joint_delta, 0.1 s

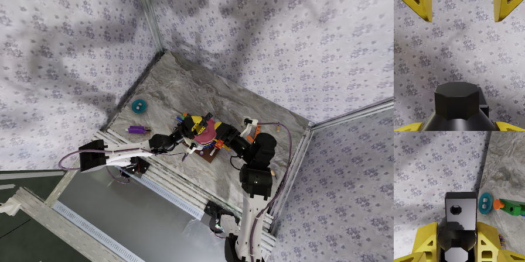R joints 21 86 96 -37 -45 50, 338 -47 384, 33 88 -34, 19 -41 -89, 40. L joints -47 84 42 65 -14 81, 333 29 352, 80 -46 38, 19 -41 -89, 38. Camera 168 -44 942, 20 11 -97, 50 -87 0

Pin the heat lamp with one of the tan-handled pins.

R491477471479555523492 L500500500500500500462
